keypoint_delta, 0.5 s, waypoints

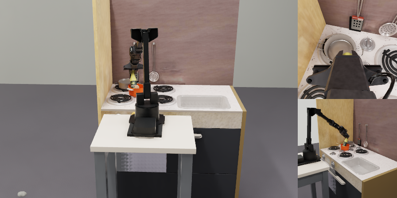R -82 505 1819, -14 68 72, 98 0 19, 16. Camera 623, 0 34 94, 100 0 0

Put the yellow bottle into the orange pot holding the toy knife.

R502504500517502502486502496
